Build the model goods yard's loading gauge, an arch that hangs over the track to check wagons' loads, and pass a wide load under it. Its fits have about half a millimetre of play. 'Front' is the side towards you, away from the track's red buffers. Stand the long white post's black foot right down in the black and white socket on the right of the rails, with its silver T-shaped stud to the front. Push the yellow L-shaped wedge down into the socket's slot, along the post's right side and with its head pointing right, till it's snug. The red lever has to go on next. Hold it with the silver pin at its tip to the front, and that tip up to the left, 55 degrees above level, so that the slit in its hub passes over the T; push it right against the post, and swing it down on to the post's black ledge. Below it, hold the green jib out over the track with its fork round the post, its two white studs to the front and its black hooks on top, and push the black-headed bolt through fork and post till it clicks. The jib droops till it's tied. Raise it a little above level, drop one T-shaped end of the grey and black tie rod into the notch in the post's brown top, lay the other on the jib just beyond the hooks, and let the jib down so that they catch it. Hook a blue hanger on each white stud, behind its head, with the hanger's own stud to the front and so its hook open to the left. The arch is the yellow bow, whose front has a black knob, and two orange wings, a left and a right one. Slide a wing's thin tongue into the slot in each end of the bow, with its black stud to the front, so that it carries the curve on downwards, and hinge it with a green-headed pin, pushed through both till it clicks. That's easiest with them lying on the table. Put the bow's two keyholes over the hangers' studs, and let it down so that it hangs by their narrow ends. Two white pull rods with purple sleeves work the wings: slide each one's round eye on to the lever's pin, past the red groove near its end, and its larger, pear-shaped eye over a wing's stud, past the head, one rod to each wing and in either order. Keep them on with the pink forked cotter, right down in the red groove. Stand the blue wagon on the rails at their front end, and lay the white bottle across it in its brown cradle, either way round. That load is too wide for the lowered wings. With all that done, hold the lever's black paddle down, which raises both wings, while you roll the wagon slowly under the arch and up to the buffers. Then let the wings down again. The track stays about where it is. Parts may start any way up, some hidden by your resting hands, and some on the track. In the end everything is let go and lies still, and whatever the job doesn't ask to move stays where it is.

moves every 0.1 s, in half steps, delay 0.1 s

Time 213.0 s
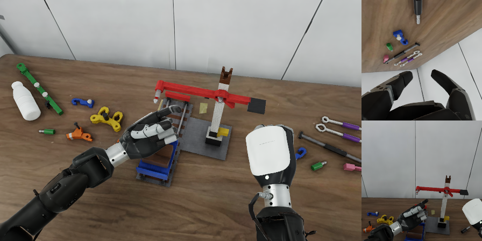C562 R555653316564560548454480586028e575665222 L497636322552415489549519585031e404662261

R496504501 L481526438505518518500
L476524431505520520500
L484516456502512512500
L481520454502512512500e452464503
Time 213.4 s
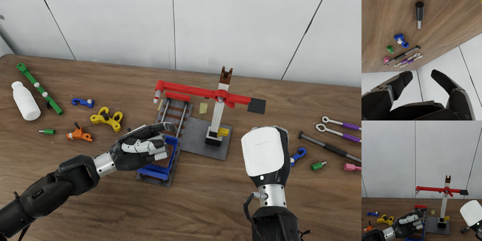C562 R554654316564560548453482587028e574666222 L493640312559422481555522580031e393656260

L479526440504516516500e442454504
L473532427503522522500
L482524456502514516500
L482524456502512514500
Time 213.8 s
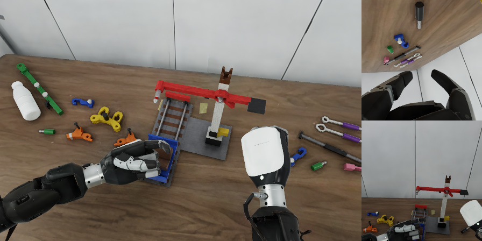C562 R554654316564560548453482586028e574666222 L490645301564428473561527575031e384650260

L480524442504518514500
L473530427503522518500e456452500
L481522454502512514500e467456509
L481518454504514512500
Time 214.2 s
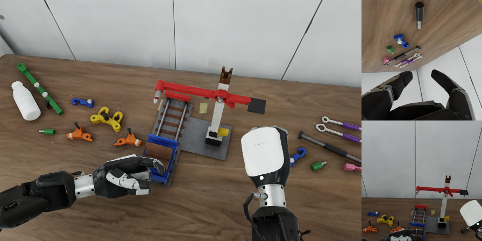C562 R554654316564560548453482586028e574666222 L486651290567435465566532568031e378645258

L478514445508518513500
L478516443508516513500
L475510451514512510500
L473500455521510505500e471464494
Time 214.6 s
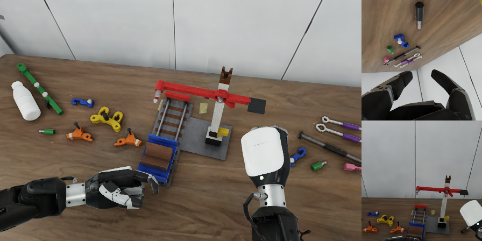C562 R554654316564560548453482586028e574666222 L483652281568443454570531564031e373639258

L474486473528502498500e473468492
L476476487534498495500
L478466501535492491500
L480464505535490489500
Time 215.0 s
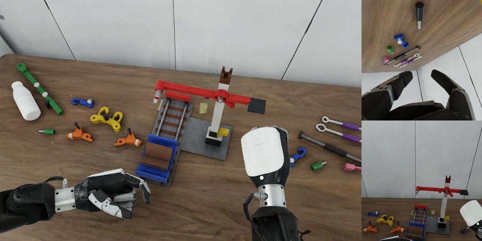C562 R554654316564560548453482586028e574666222 L479650278566451443571517569031e370636256

L481466507535488491500
L481466509535486491500
L481464511533484491500
L483464509533484491500e491516465
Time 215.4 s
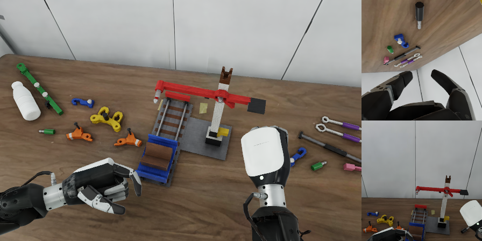C562 R554654316564560548453482586028e574666222 L476643280569462438565494576031e367635252

L483464507533484491500e492524461
L483464509531482489500
L485464508531480489500
L485464506531480491500
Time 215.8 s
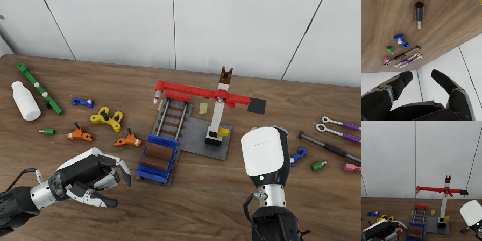C562 R554654316564560548453482586028e574666222 L472636283575474439555472579031e366638246

L482468501532484495500e499522462
L479474497530486500500e496522458
L474488488527490508500
L470504476525496517500
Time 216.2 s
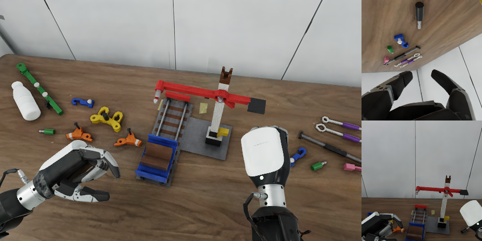C562 R554654316564560548453482586028e574666222 L469630284581487443545453575031e364639241

L463514467524500525500
L460516463524502529500e465456457
L458518460525504531500e467456452
L460520459524506529500
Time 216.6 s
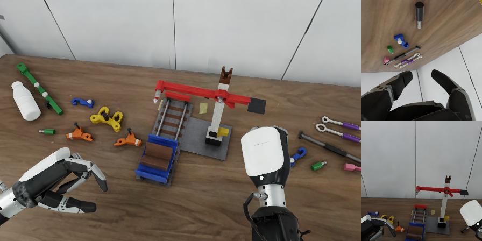C562 R554654316564560548453482586028e574666222 L462633279581511443553448567031e359633234

L458522460524506529500
L460520459526506529500
L460520461526506527500e478454457
L460520463526506525500e484460456
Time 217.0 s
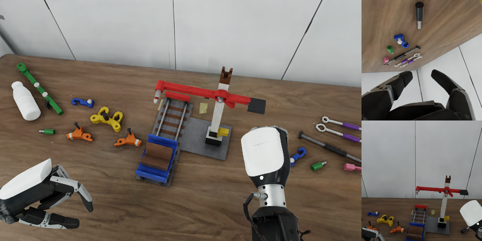C562 R554654316564560548453482586028e574666222 L454638271574540446567448553031e353623226

L461520481527500522500
L463520495525496519500
L466516527522486511500
L469514553521480505500
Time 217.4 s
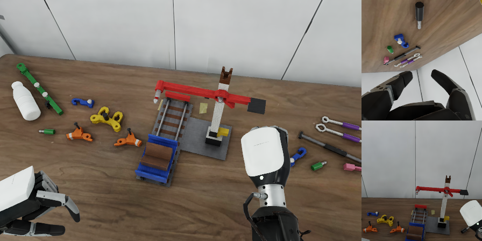C562 R554654316564560548453482586028e574666222 L448641270568558455573448544031e351618221

L482508541512486502500
L488506544508484499500
L486506559512478496500
L485504565514476496500
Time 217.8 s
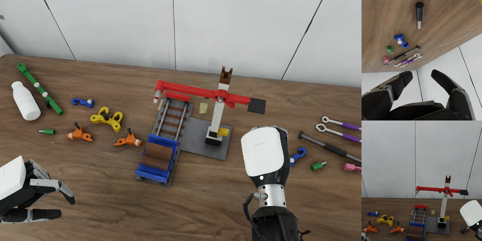C562 R554654316564560548453482586028e574666222 L443643281573562471567444549031e352622219

L485504567514476496500
L488502570514476498500
Re508494503 L487502566514478496500
Re508494503 L487500566514478496500
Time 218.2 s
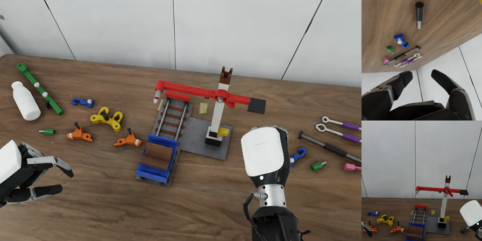C562 R553655316564560548453482586028e574666222 L440644295577563489558439554031e355630220

L488502570514476498500
L489502566512476498500
L489502566512476498500
L488502570512476498500
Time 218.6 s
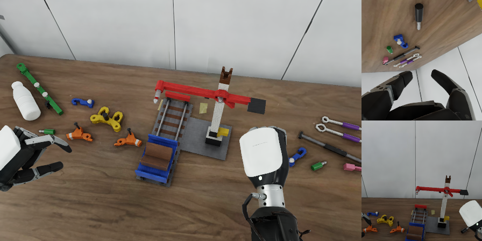C562 R553654316564560548453482586028e575665222 L436645308577563508549434557031e359638223

L489500566512478498500
L492500568512476498500
L490502570512474498500
L491502564510478499500
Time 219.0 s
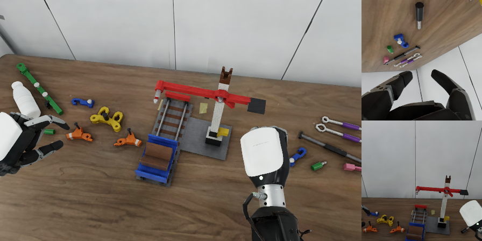C562 R553654316564560548453482586029e575665222 L433646322574562526538429560031e365645228

L493502566508478501500
L492502572510474501500
L493500566508476501500
L495500561508478499500
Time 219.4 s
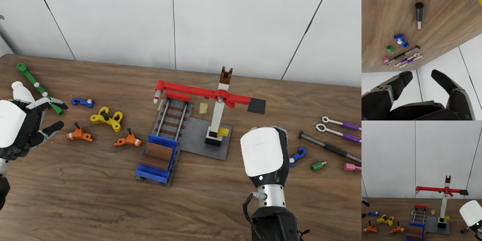C562 R553654316564560548453482586029e575665222 L430647333568561540530427561031e371651233

L496500557508480501500e551540531
L497500549506484501500e554542526
L500500540504486497500
L498496527504492497500
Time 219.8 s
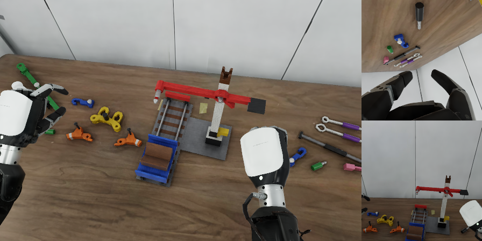C562 R553654316564560548453482586029e575665222 L427647344561560553522424561031e379658238

L499498520502494500500
L497500521502492502500e534522509
L499498520502492500500e540528508
L502500516501496496500
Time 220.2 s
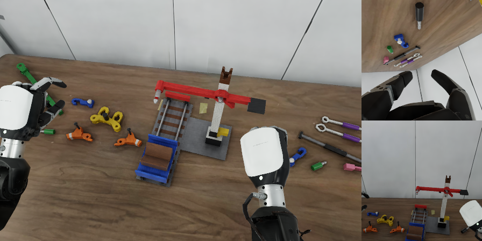C562 R553654316564560548453482586029e575665222 L426647348557559557519423561031e384661241

L502500514502496500500
L500498516502496502500
L502498516504496499500e536520509
L502498512e539522504
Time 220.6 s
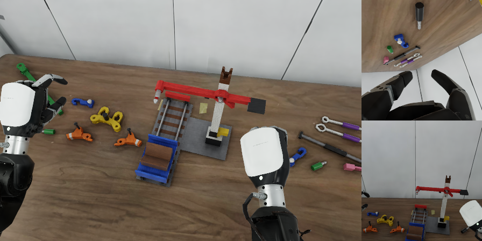C562 R553654316564560548453482586029e575665222 L425647351555559560517422561031e388664242

L505500505
hold
hold
L504498499
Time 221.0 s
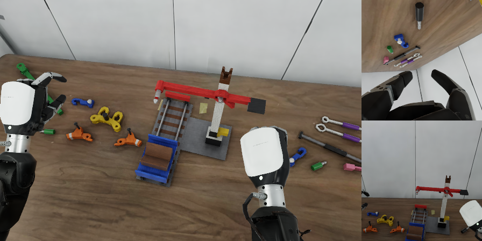C562 R553654316564560548453482586029e575665222 L425648352556558560515422561031e392666242

L504498499
hold
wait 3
R496528503497500494500
R493556505494502487500
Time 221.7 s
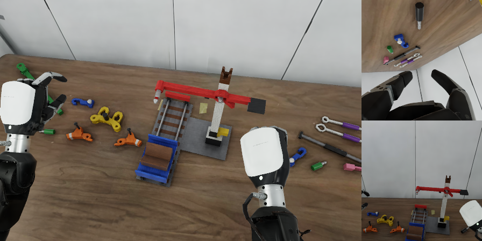C562 R554655316565559548453482586029e574665222 L426647352556558560516422560031e392666242

R485578508491502483500
R479588507490500483500
R481582507490500485500
R485580506490502487500
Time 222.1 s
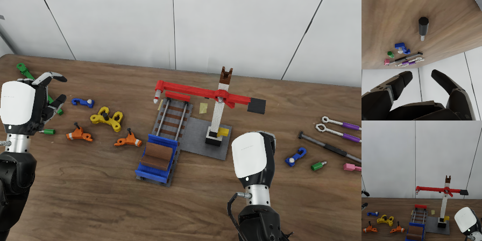C562 R552667318573552544453491588029e571668221 L426647352556558560516422560031e392666242

R487580506492502489500
R486560502493500493500
R490546499495498497500
R494534501
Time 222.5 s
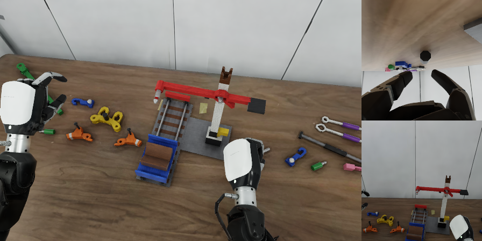C562 R551680319577549541454499589029e566670220 L426647352556558560516422560031e392666242

R496530501e476512485
R495528497e476514485
R495522497
R498520498
